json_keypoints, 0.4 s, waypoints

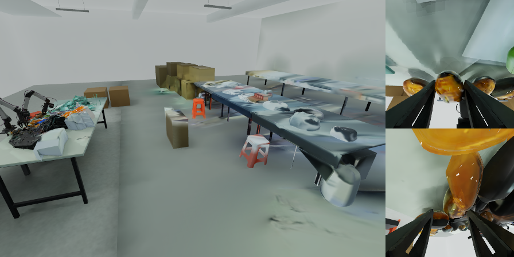R 197 -276 40, 14 -41 -90, 96 -17 22, 60. L 215 342 28, -45 -7 -89, 16 -99 0, 49. Camera 1726 -3287 1052, 27 88 -39, 95 -30 0
{"right": {"points": [179.9, -227.5, 147.9, 158.2, -269.5, 30.5, 235.3, -283.0, 48.6]}, "left": {"points": [269.2, 351.0, 134.3, 220.5, 308.1, 27.7, 209.6, 375.9, 27.6]}}

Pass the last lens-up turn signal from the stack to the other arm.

{"right": {"points": [184.5, -233.5, 135.0, 165.4, -278.9, 18.5, 241.6, -291.5, 38.2]}, "left": {"points": [264.5, 349.1, 123.2, 209.8, 326.2, 18.1, 205.6, 352.1, 17.9]}}
